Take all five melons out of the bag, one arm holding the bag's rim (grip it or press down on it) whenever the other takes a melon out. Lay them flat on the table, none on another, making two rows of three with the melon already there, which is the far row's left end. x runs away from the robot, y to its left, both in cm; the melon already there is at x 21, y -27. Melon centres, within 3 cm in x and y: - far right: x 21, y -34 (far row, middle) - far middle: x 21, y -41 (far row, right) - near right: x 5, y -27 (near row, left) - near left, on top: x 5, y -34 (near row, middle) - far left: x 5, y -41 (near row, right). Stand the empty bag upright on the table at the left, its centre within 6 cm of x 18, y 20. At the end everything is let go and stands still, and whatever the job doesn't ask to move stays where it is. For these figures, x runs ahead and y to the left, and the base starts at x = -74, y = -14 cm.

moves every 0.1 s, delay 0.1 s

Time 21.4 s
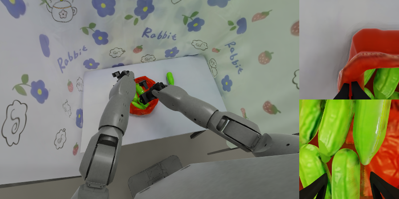C566 R488729354456589514575527561059e583642273 L454713361470594514581517557002e467629250 E474565

R497504502
R501504505
R499505502
R497504500
R495504498e498496507
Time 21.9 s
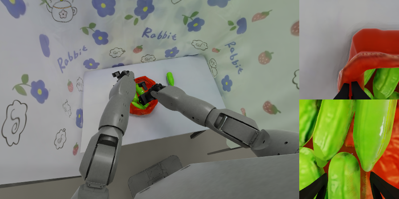C566 R488732355457589514575527560059e582641276 L454713361470594514581517557002e467629250 E474565

R493504498e498496508
R497501501500500500494
R502499503500501500494
R501499501500501500488
R501499500500500500488
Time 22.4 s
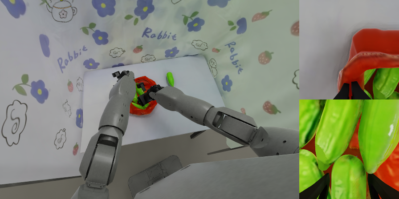C566 R486733354456589514575527561049e581640278 L454713361470594514581517557002e467629250 E474565

R500499499500500500488
R501500499500500500488
R501500499499500500494
R500500499500500500494
R498492502503503502494
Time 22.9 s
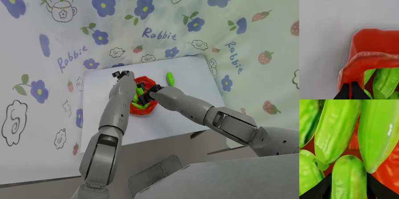C566 R486733354456589514575527561046e581640277 L454713361470594514581517557002e467629250 E474565

R495484504507505504504
R492478506510507505500
R493479507511509505500
R495479511512511502500
R496479512511511500500
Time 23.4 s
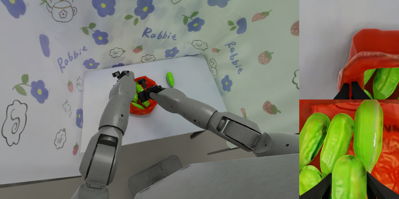C566 R486724362457582538583520553046e583642272 L454713361470594514581517557002e467629250 E474565

R496479512510510498500
R501478516510510496500
R509478515507508495500
R513477513504506495500
R515480507500503495500
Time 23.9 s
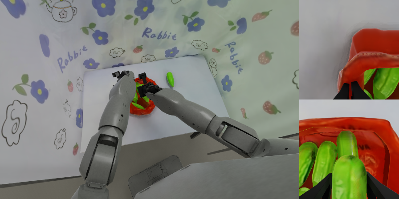C566 R489713370470578555591506540046e582644268 L454713361470594514581517557002e467629250 E474565

R517482502498500496500
R512490500
R506497500
R501501498
R499501497
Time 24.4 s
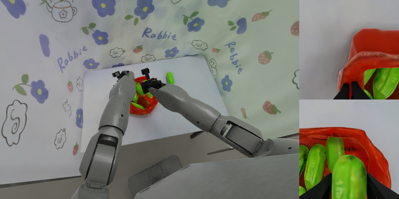C566 R494708372474579555592503540046e585644268 L454713361470594514581517557002e467629250 E474565

R498501497
R498500498
hold
hold
hold
